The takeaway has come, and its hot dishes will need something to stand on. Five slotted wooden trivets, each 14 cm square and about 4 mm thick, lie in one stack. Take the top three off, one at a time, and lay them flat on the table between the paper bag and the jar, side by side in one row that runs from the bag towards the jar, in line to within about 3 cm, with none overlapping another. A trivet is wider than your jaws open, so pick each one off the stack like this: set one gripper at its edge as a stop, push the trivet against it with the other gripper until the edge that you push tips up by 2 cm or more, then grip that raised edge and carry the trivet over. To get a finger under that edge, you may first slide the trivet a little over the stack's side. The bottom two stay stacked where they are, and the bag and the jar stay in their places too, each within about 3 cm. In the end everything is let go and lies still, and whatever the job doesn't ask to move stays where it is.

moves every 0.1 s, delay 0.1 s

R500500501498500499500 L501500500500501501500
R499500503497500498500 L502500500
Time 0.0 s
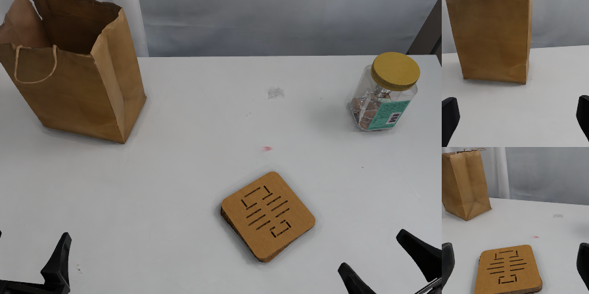C558 R549629288450513585586512549100 L431633296511520597599500489100

R497501508492501495500 L506500501499504503500
R496501512489501492500 L509500502499506505500
R494501518486501489488 L513500503498509508500
R494503522484501487488 L516499504498511511500
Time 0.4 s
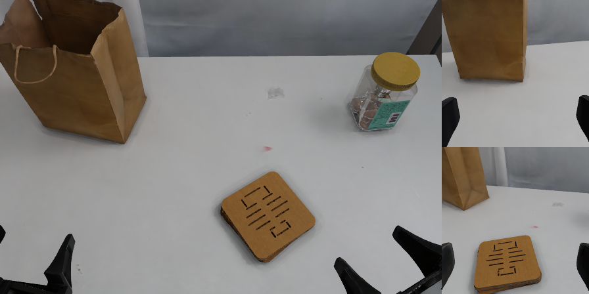C558 R547630291451527583587513547094 L433635296515523596599503484100

R493508527483501485480 L520497505499513514500
R493511530483501484485 L523496505499515515500
R492514534483500484475 L525495506500517517492
R491516537483500484482 L527496506500518518492
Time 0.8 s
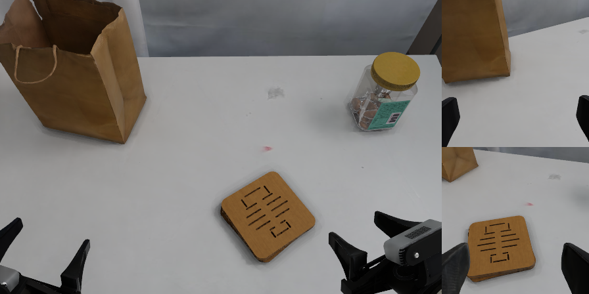C558 R544633300458551575589509544064 L439636297526530592593517468096

R491519538484499484470 L526496506500517517492
R491521538484498486477 L525497506501516516500
R493518530488498489489 L520497505501513512500
R493520529489498490474 L519497505502512511500
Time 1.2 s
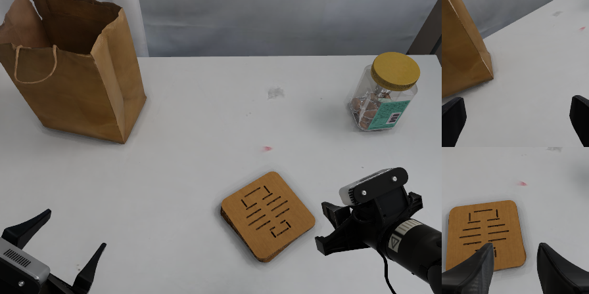C558 R541640312467571563589502545034 L447637299535538586582532453088

R492523530489498490475 L520497505502512511500
R492524532489497490488 L520497505502513512500
R492528531489496489491 L521497505502513512492
R492531530490495489492 L521498505502513511492
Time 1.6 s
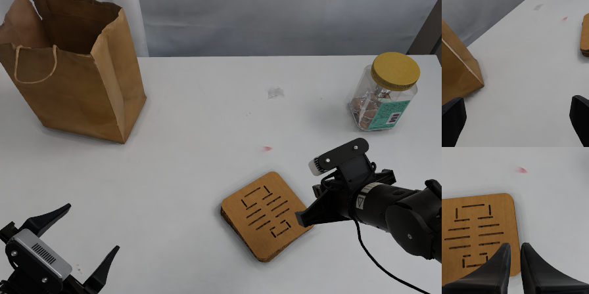C558 R537648322473581552589500547000 L452638300540543581570542443084

R492533529490495490500 L521499505503513511500
R496522520493496493500 L516497504503510508500
R496525516493496492500 L519498504503511509495
R495531515491495492500 L523500505503514511495
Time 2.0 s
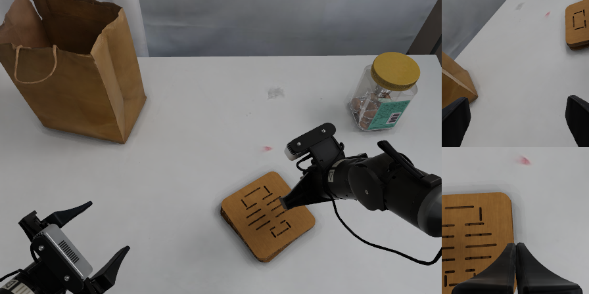C558 R535657329478588542586498550000 L457639300544547576558550436078

R496528512492495493500 L521499505503512510500
R497522505494495494500 L524500505504514511495
R497516501495496496500 L527502506505516512495
R498510501497497497500 L532504507506519514493
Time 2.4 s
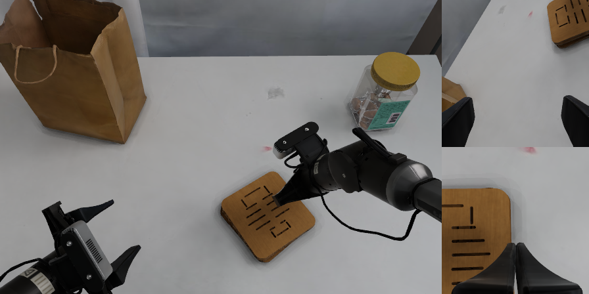C558 R534665332482592534584497554000 L463641302548552570541558429072

R499506501498498498500 L534504507507520515495
R500503500 L535505507508521515493
L535506507508521514495
L536507506509520513493
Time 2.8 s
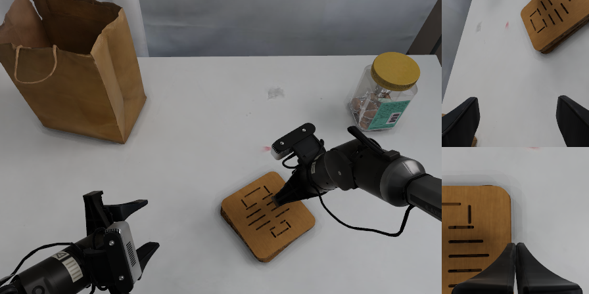C558 R534666332482593533584497554000 L473644304554557562512568427063

L536508507508520512494
L536509508509520512495
L535510508509519511500
L536512507511520510500
